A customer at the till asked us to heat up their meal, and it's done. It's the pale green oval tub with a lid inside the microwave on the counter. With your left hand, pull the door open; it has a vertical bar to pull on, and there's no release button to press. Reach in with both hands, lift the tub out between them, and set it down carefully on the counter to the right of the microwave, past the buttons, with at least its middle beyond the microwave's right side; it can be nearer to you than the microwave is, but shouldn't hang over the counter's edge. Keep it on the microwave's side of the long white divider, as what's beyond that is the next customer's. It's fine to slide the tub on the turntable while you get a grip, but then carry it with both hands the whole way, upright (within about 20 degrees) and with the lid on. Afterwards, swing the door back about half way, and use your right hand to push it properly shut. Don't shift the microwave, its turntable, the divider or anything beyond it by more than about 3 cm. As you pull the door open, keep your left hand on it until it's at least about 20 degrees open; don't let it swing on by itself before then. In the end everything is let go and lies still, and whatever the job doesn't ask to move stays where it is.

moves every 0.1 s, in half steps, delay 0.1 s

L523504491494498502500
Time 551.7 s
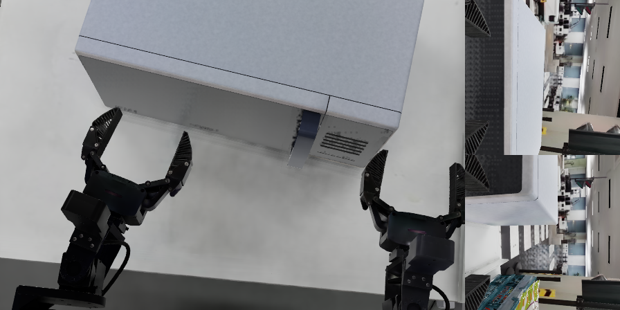C576 R569744316518510598598500482099e559707175 L471731324536509593593495464099e440705182

L545508484488498505500
L565506475486498505492e483492487
L567506476484498505492e472494494
L578508470482500505490
L576506472484498505493
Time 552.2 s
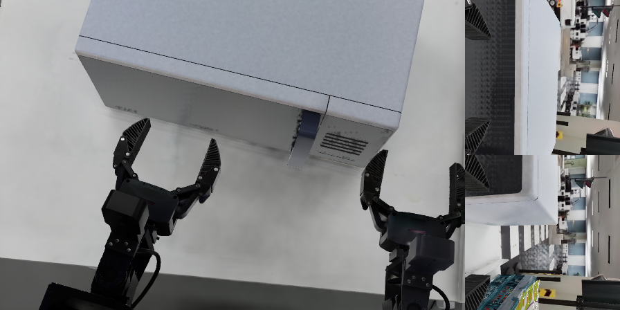C576 R569744316518510598598500482099e559707175 L482734320532522592595497468093e439704180

L574506472484498505492e495506510
L574506474484498505494e487510521
L577502476486500505492
L577502476484500505494
L575504476484498505493e524516529
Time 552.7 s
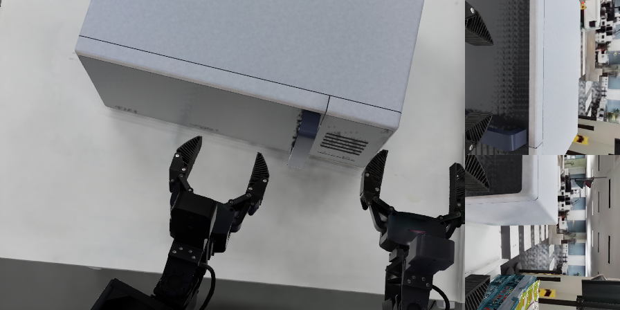C576 R569744316518510598598500482099e559707175 L501738313527541587596498471081e443706183

L573502476484498505495e522520537
L575504478484500507492
L577502482484498505494
L572510500488498503489e522526573
L565516520490500503491
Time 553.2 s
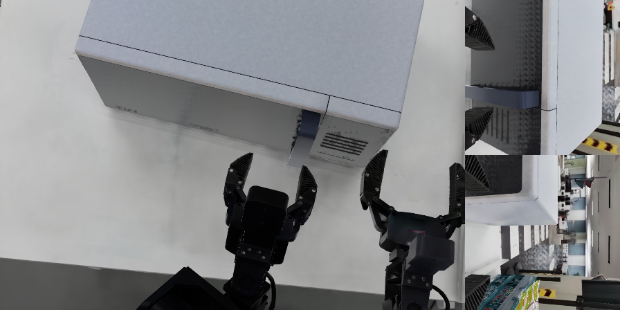C576 R569744316518510598598500482099e559707175 L516740308521554581597499475072e451710191

L542518542496502506488
L529516556500502502492
L515518555500500502490e498510572
L509518553500500502493e496508566
L504510534502500502460
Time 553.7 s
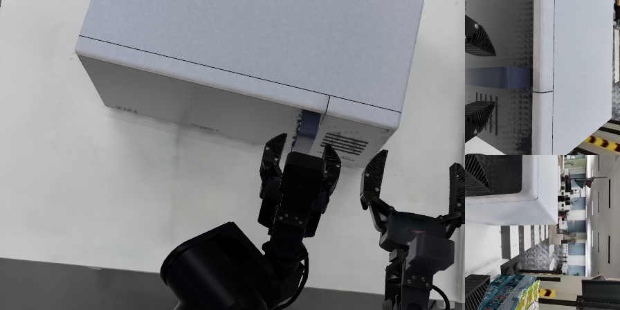C576 R569744316518510598598500482099e559707175 L526745318521558579597499475058e453714210

L499504512500500500460
L500502502500500500463
L500500502500500500481
L500500500500500500484
L500500500500500500484
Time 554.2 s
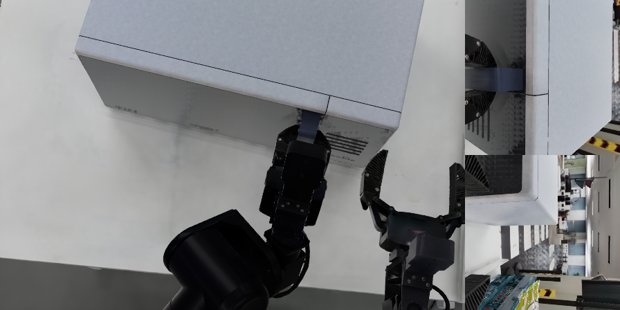C576 R569744316518510598598500482099e559707175 L526746321521557579597500475026e451715213

L500500500500500500484
L489500473500510500490
L479500445500518500490
L470500430500522500490
L468500430500522500490e394488488
L466500434500522502490e394482494
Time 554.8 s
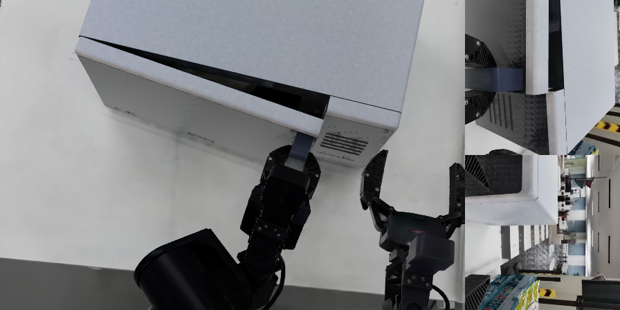C576 R569744316518510598598500482099e559707175 L521746308533557575592499461026e437713209

L463498438500522502490
L461500438500522500490
L459500440500520500490
L455500441500520500490
L451500441500522500490
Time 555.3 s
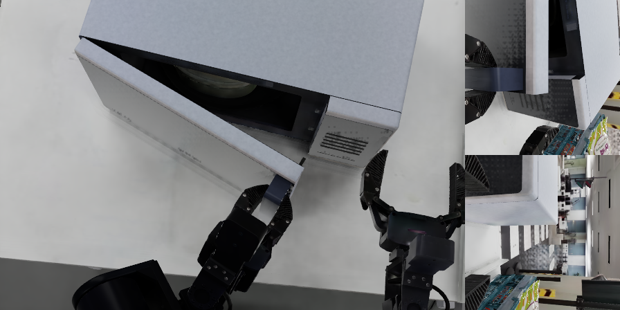C576 R569744316518510598598500482099e559707175 L513746295546557568583500445026e414706206

L451500443500522502490
L449500447500522502490
L447500449500522500490
L445500449500520500490
L442500453500520502490
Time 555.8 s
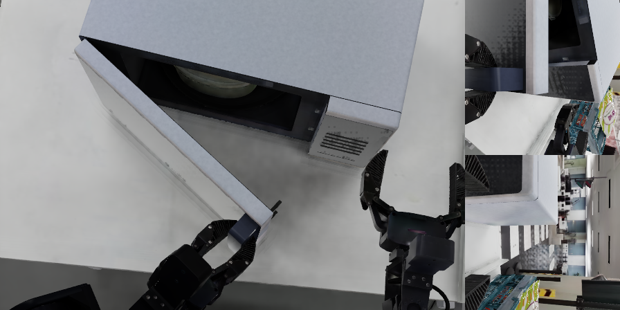C576 R569744316518510598598500482099e559707175 L499746279560557557569500427026e389685206

L440500455500522502490
L442500457500522500490
L440502461500522500490e451398547
L438502463500522500490
L436502464498522502490
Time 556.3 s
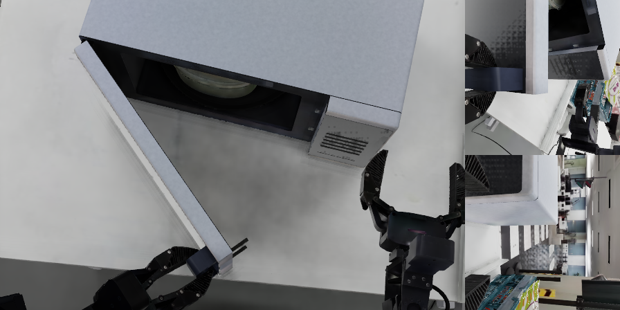C576 R569744316518510598598500482099e559707175 L484746269570557544553500415026e376660218

L434502466498522502490
L434502470500522500490
L433502472500522500490
L431502476500522502490
L429502478500522502490
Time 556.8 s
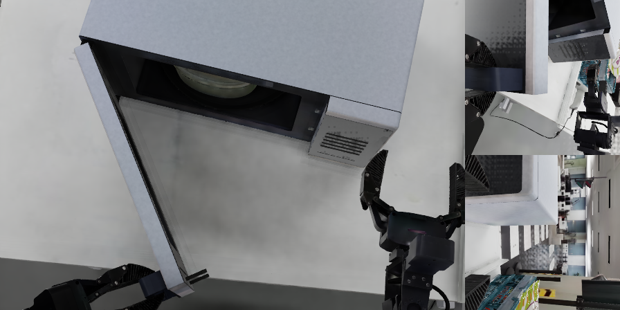C576 R569744316518510598598500482099e559707175 L467746262577557529535500406026e376640242

L429502480500522500490
L429502484500522500490
L427502488500522502490
L427502488500522502490
L426502492500522500490
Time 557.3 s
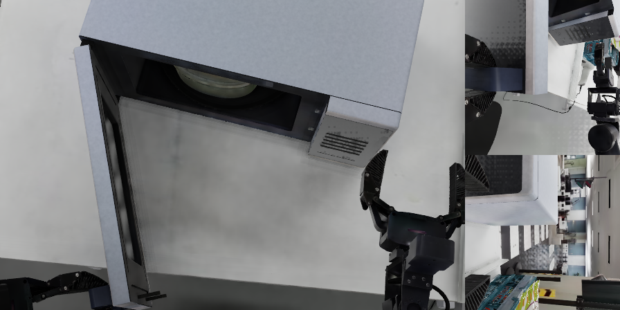C576 R569744316518510598598500482099e559707175 L449746258581557513516500401026e378635247

L426502496500522500490
L428502498500522502490
L428502502500522502490
L432502504500520500490
L442502505500516500490
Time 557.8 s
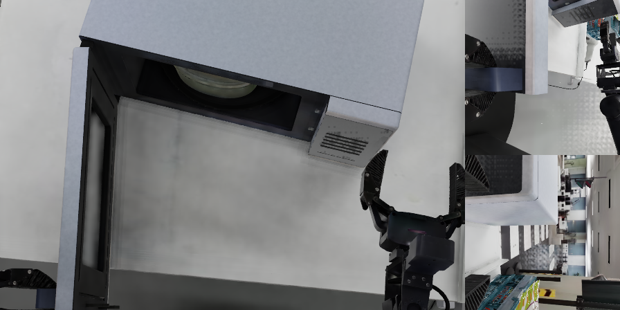C576 R569744316518510598598500482099e559707175 L432746258582557497497500400026e377636246

L456502504502512500490
L466502504500510500490
L470502502500510500490
L476502503500508500490e493518482
L482502501500506500490
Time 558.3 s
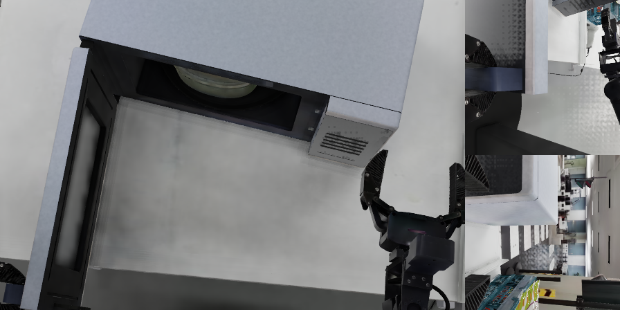C576 R569744316518510598598500482099e559707175 L422746259581557489486500401026e376641243

L484502501
L484502501500504500490
L484502501500504500490
L488502499
L494500498500502500534
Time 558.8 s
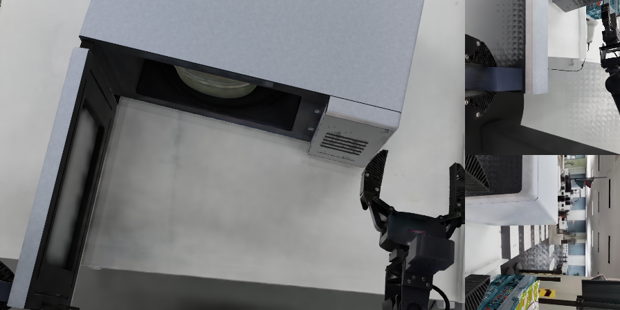C576 R569744316518510598598500482099e559707175 L418746260581557486482500402026e375644241

L498496498498500500534
L500498498498500500528
L502498498500500500511
hold
hold
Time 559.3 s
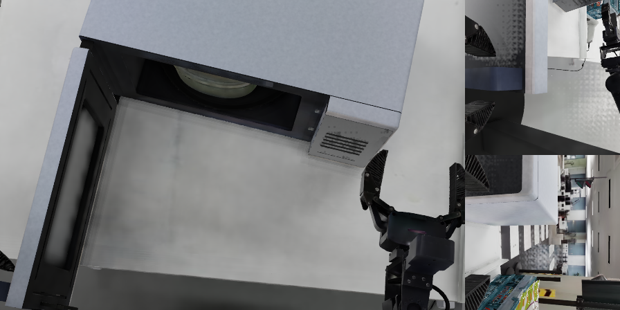C576 R569744316518510598598500482099e559707174 L418745260581557485482500402058e376643242

hold
hold
R489500489500502508500 L494474500504500502505
R477502479501502516500 L484448501508500504505
R465504472501502520493e515490481 L483434509510500507500
R462506468501504522493e525490479 L489436511510498507500
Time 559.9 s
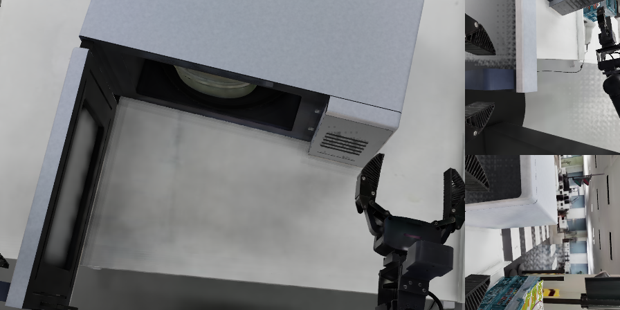C576 R566744313520512597597510479098e558706172 L416737261579560489482505402062e377634245

R456504470501502522490 L499436522512498507500e514424505
R455504472501502522493 L504438528514498507500e514424497
R461502478501504524493e511494491 L516442537518498507500
R461504482501504524495e524498497 L524450537520498509500
R456502490501500522494 L538462540522498509500
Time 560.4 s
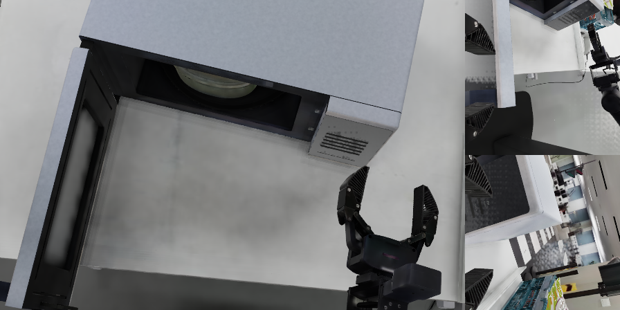C576 R557745307521515597592529476086e560704170 L418722269575566498483517403062e382615247

R456504496501500522500 L548470541522498509500
R462504500501504522495e507508512 L556482539522498509500
R462506502501504524500e515512519 L558490537523498511500
R458504508503500522495 L562494537524498509500
R459504510501502522500 L564494538524498509500
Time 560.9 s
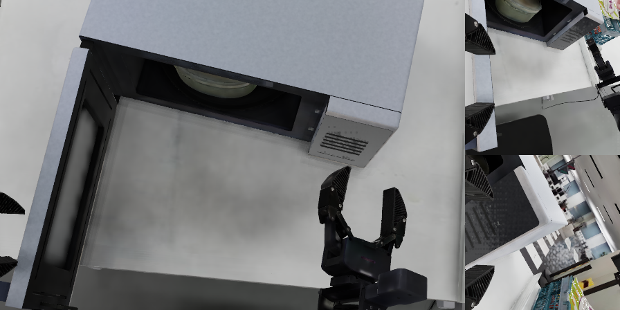C576 R548746306520518596584548474080e561705172 L431719280567573515483535408062e388601245

R463506510501504524495e503512524 L564496536522498509500
R463502510503504524500e512516531 L566494536522500509500
R459504512503502520495 L564496536524500509500
R459504512501502522500 L564496538524498509500e502492492
R461504510501502524495e499512526 L562500537524498509500e496502498
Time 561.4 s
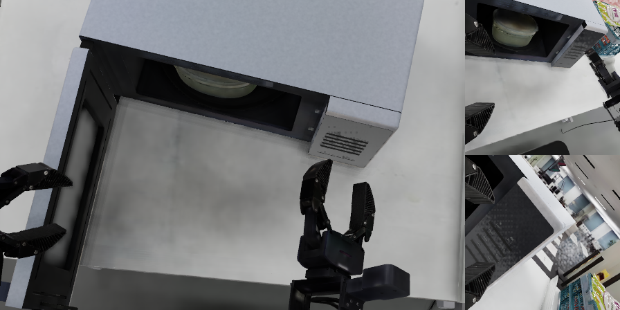C576 R539748309519522596571564471073e559708177 L445719289559575531480551417062e392596245

R465502510501504522500e506514532 L562502541524498509500
R459502512501502520495 L560508541524498509500
R459502510503502522500 L558512541526500509500
R462504508503504524495e492510530 L554518541525500511500
R466506508501504524500e500512534 L552522543525498511500
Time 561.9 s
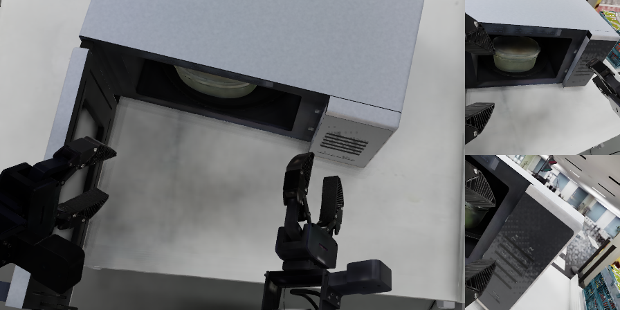C576 R531749311519525595554578469068e556710183 L457722302549571550474567431062e390604249

R459502514503500522495 L546528543526498509500
R459502512503502522500 L542532544526498509500
R463504510501504522495 L534538544525498511500e497608556
R465504510501504522500e496510538 L530540544525498511500e513604561
R465504518501504522495e503512548 L522546545523498511500
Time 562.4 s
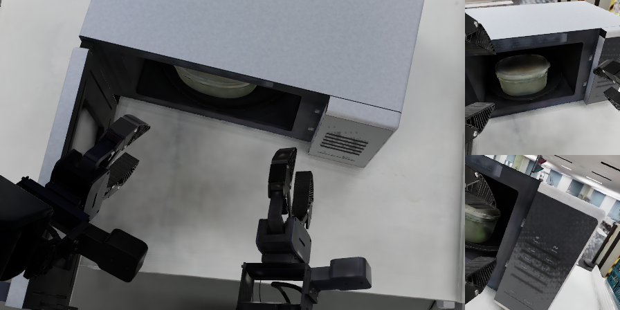C576 R522751313516527595536588468061e553712190 L465730315540561569468579448062e389626263

R463504524501502520500 L520550545523498511500
R468502532503502520500 L515552547525498511500
R474504537503502520500 L514552545523496511500
R481506547503502520500 L511552547523496513500
R485506553503502518500 L511550549525496513500
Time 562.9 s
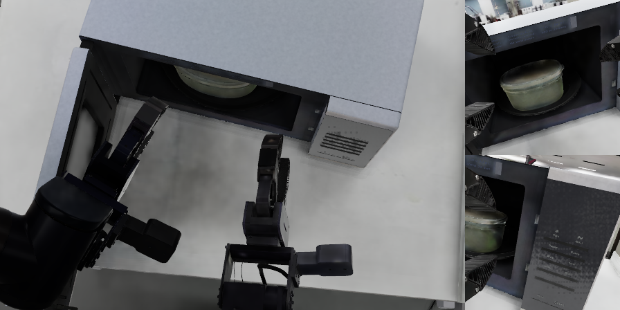C576 R516754320514530594519593468058e553714201 L469740327533548581460585466062e399646275

R493506560503502516500 L509552549525496513500
R497506560503502514500 L508552546523496513500
R500500538504500506500 L503534526514498509500
R498498534502500504500 L503526524512498507500
R500510534500500508500e504496538 L504524530516498507500
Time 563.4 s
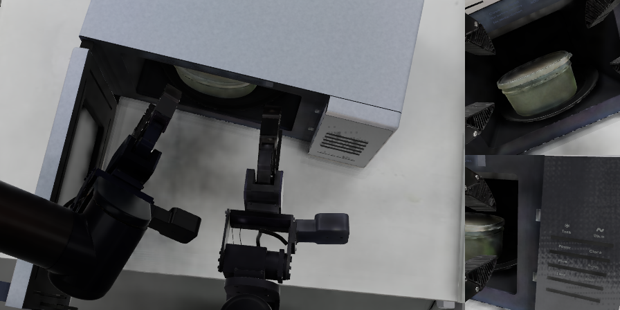C576 R515756331512530595506595469058e553714215 L471750337528535589452586481062e411663279

R502502536502502508500 L504528530516496507500
R503500524 L499522520510496507500
R501502520502500502500 L501516516508498504500
R501504520502500504500 L501512516508500504500
R499502520 L499512514508500504500
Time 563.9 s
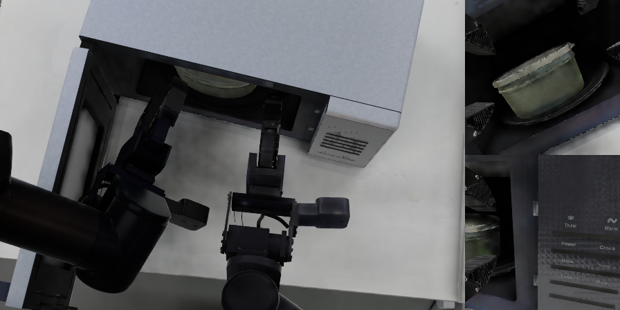C576 R515758338511530595501595469058e554713221 L473755344525527593448585489062e417673279

R499500518500500504500 L499510512508498502500
R499500516 L501510510506498502500
R501502514500502504500e507494524 L501510510506498504500
R501502516e507494526 L499510512506500504500
R499496512 L500508508
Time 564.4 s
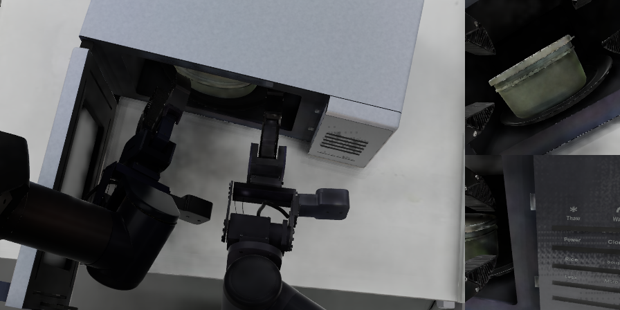C576 R515759342511531594497595469058e554712225 L473757346523522595446584493062e421676278

R500498506 L498502504
hold
hold
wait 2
R502502504 L501504512
R501502510 L505506522
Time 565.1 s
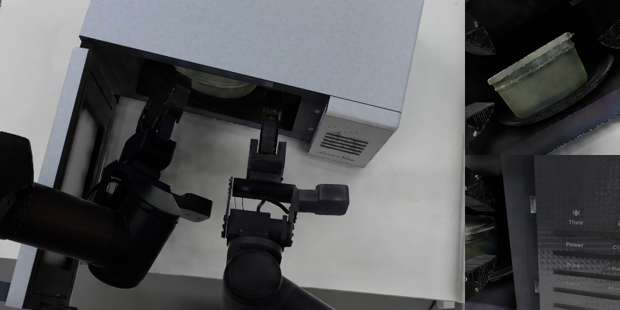C576 R515759343511531594498595469058e555712228 L473758347523522595446584494062e422677278

R503504518 L506506534
R505504524 L508504540
R505504526 L506504540
R503502526502498500500 L506502540
R502500528 L504500542
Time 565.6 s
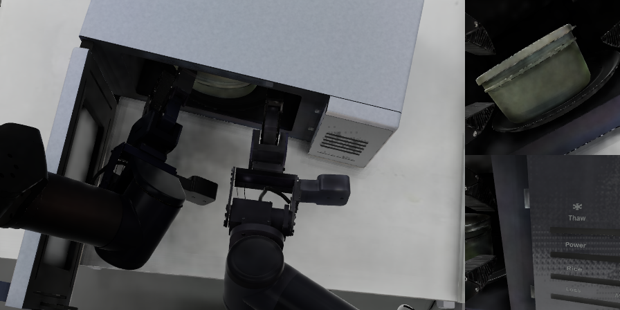C576 R516760348510531595497595469058e555710233 L476760356523522595446584494062e426677280

R504500530 L506496544
R504496532 L506496542504502500500
R504494532 L510496541
R494496528 L512498539
R485496523 L518496539500502500500
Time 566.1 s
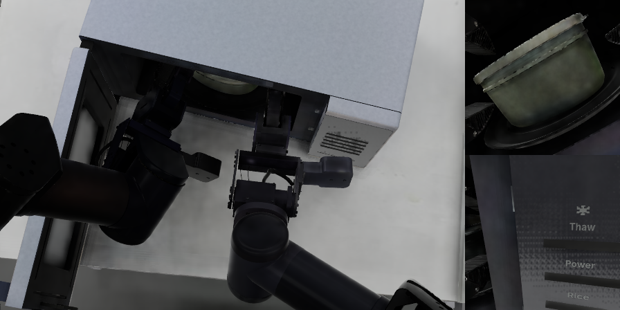C576 R517761355511532594496595469058e556708240 L478761366524521595446584495062e431677281

R475490513502492498500 L516496531500504500500
R472488500502486498500 L511494523502504500500
R475498487502484500500 L509496521502504500500
R473498485502482500500 L509498523500506500500
R471498482500482500500 L511498523500506500500
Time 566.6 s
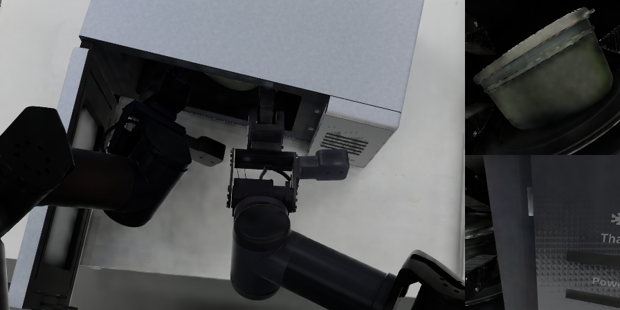C576 R512760355503530595500595470058e559705245 L480760371527521594446584497063e434677282

R473498485500482500500 L509496523
R473498489500482500500 L511496525502504500500
R473498489500480500500 L513496525502506500500
R472498491502480500500 L513498523500506500500
R474498493502482500500 L513500521
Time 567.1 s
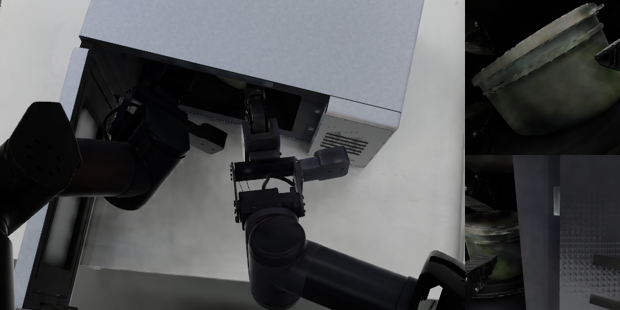C576 R504760351486531594505595470058e568705245 L484760377532521592446584499063e435677283

R495494484500490500500 L496496502e486502497
R517490475 L479492485502502502500e464496496
R524490459500498496500 L472500458498500504500
R521490447500498494500 L481498443496500508500
R513488437501494490500 L492496433495502510500
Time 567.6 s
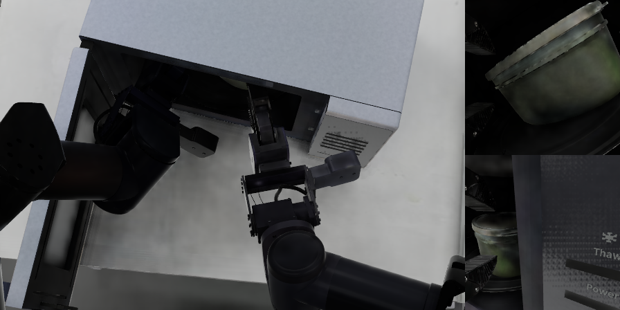C576 R507758344482530594509595471058e576705243 L480759371532523592443582500063e431675282

R512486431499492488500 L492496433495502510500
R512484427499492486500 L492496431493504510500
R512482429501492486500 L490496431493504510500
R516484433501490484500 L488496433495502512505
R524486435501490480500 L490498431495502512505
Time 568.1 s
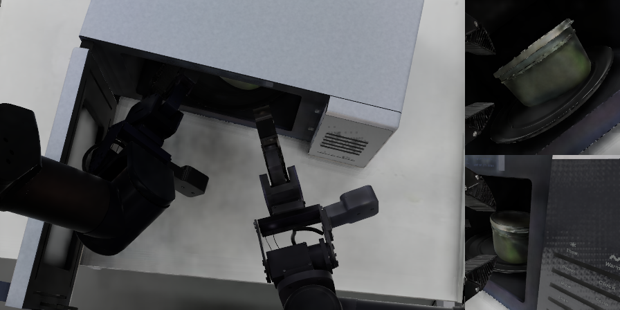C576 R512754327480533592523593472058e587703239 L478758355531530590435576498063e426669284

R535488440501488478505e547486485 L496500432493502516508
R539494444501486476505e551484481 L500502432491504522506
R555504449500488472512 L515506443489506527513
R555502453500486470510 L523510453486506531511
R558498459502486468514e559468483 L528508463488508533517
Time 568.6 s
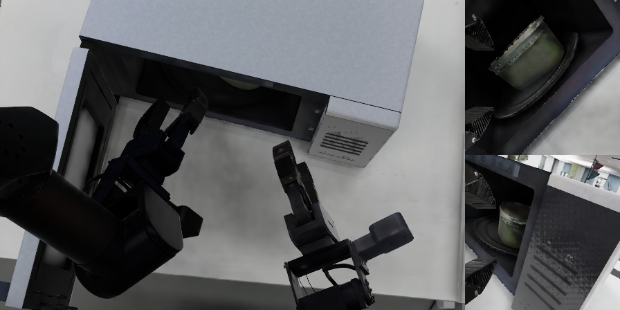C576 R523752313479537591547585477068e599697237 L479760339526544586420560494078e433664287

R558500461502486470510e560470469 L528510467488508535513
R558506461500488472513 L529512476488508535515
R552502463499488474509 L535510482488508533510
R527498479501494486506 L536512496488508535508
R508500494e509498484 L538514506490508534500
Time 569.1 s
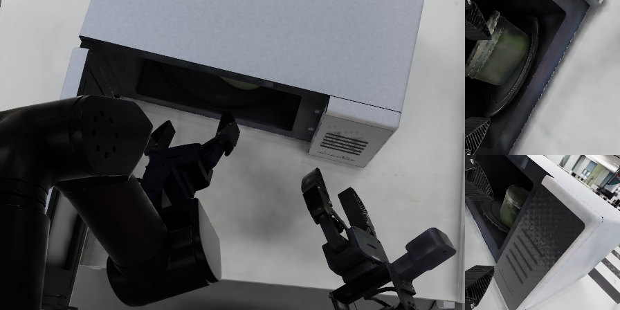C576 R535752305478541589567573483083e611690234 L486764333515560579406534493095e452656291

Re503504486 L518506509495504520500
L510508509495502518500
L519508511495502520500
L517506515495502518500
L517506511495502512500
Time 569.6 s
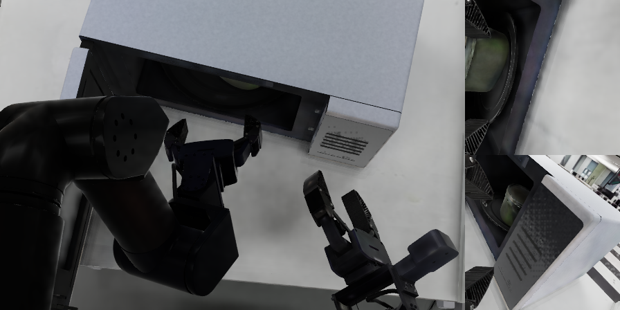C576 R535752305479541589567572483084e611690232 L492767334504568573401511495098e456654291

L517502511497502510500
L516504509497502510500
L516504507497502510500
L514506505495500510500
L514506505496500508500
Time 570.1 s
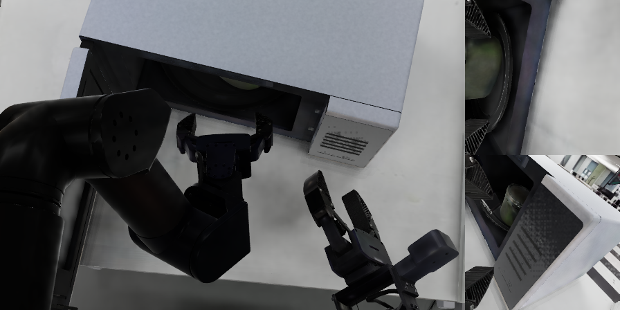C576 R536752305479541589567572483084e612690232 L495769335498570571400501497098e456654291

L510500505
L504500500e490506499
Le490506499
hold
hold
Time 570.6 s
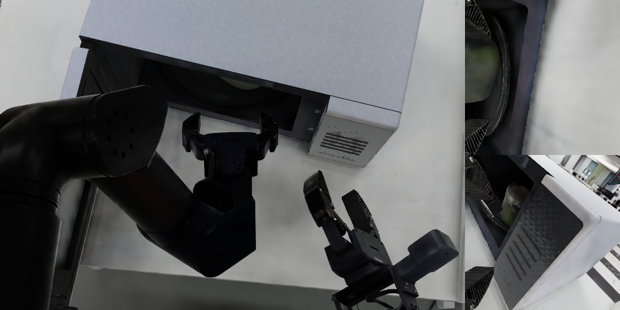C576 R536752305479541589567572483084e612690232 L496769336498571571400499498098e456655291

hold
L504496504506506506500
L508494506509512513500
L512494507513518519494
L510494509517520521494
L511494511517522523491
